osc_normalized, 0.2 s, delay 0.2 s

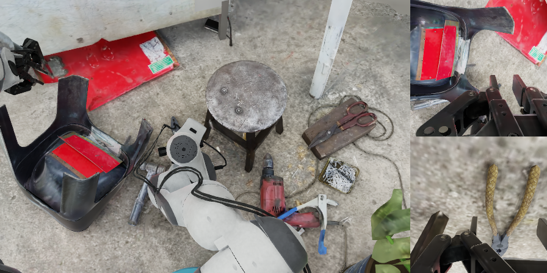R 557 170 40, 37 18 -91, -44 90 0, 70. L 507 489 429, 31 -5 -95, 94 -16 31, 24. Camera 82 -26 1226, 41 9 -91, 22 -97 0

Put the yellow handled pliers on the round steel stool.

[0.015, 0.007, -0.032, 0.000, 0.000, 0.000, -0.60, 0.000, 0.000, 0.000, 0.000, 0.000, 0.000, 0.45]
